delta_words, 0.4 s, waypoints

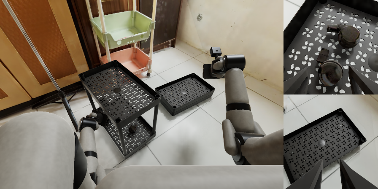R 339 451 594, 3 71 71, 100 0 -4, 26. L -209 692 493, 30 73 62, 90 1 -44, 57. Base. Camera 741, 0 71 70, 100 0 0

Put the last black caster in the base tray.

R right 0 tipaway 0 open 1 L left 14 up 51 near 27 tipaway 1 cw 1 open 1 B500500500
